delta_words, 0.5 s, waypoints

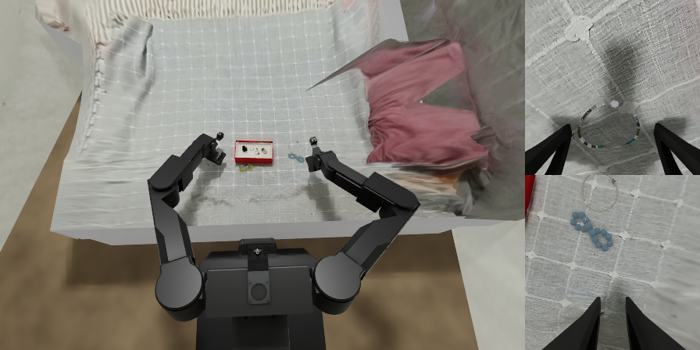R 241 1134 522, -10 94 33, 96 0 29, 25. L -226 1217 580, 0 100 0, 88 0 -47, 80. Camera 1235, 1 93 38, 100 -1 0

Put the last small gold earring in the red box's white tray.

R right 0 tipaway 0 open 1 L right 2 up 11 away 2 tipaway 0 open 1
